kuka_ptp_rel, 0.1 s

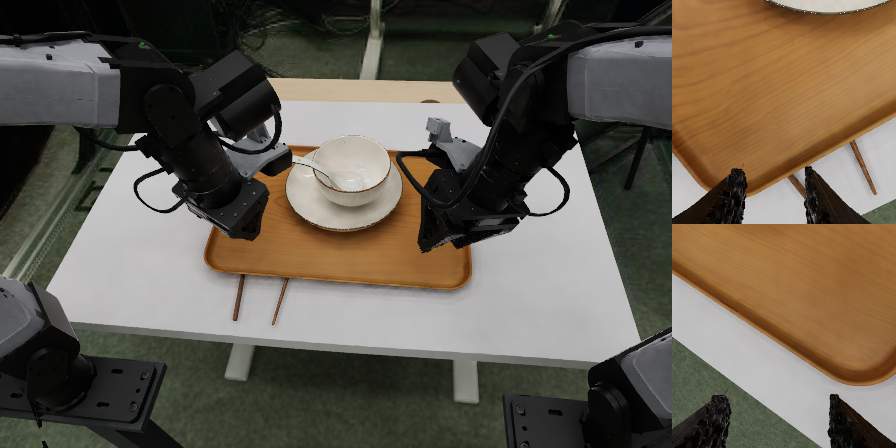R joints 31 79 54 -56 -22 5, 186 -128 99, -7 39 -92, 42 -82 -38, 49. L joints -44 82 55 -53 -3 -14, 199 124 87, 16 -9 -98, -51 -86 0, 32. Camera -167 -67 560, 62 12 -78, 11 -99 -6

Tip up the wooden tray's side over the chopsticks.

R: PTP_REL {A1 0.01, A2 -0.02, A3 -0.02, A4 0.01, A5 0.02, A6 -7.83}
R: GRIP(48.8)
L: PTP_REL {A1 -3.77, A2 -0.05, A3 -0.65, A4 0.00, A5 -1.40, A6 -6.05}
L: GRIP(31.9)
